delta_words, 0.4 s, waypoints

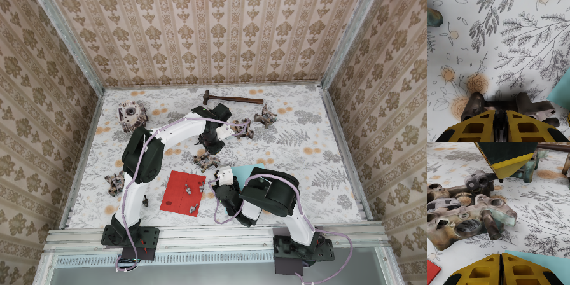R 2 918 415, -27 32 91, 96 0 29, 0. L -22 879 504, 11 99 8, 58 0 -81, 6. Camera 946, -2 85 52, 100 3 0

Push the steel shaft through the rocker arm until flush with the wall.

R left 4 up 2 away 10 cw 1 L left 2 down 8 near 2 tipnear 1 cw 2 tipleft 1 close 6
